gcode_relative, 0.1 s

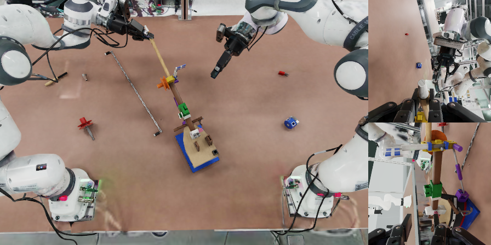R 405 -107 266, -73 59 -35, 36 -11 -93, 34. L 585 160 286, -31 -93 -19, -23 -12 97, 15. Camera -85 18 1042, 34 0 -94, -1 -100 -1

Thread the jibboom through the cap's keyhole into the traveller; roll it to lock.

T1 G91 G1 X0.0 Y0.0 Z0.0 A0.0 B0.0 C0.0 S33.6
T2 G91 G1 X-4.4 Y-2.1 Z-1.5 A0.0 B0.0 C0.0 S0.1
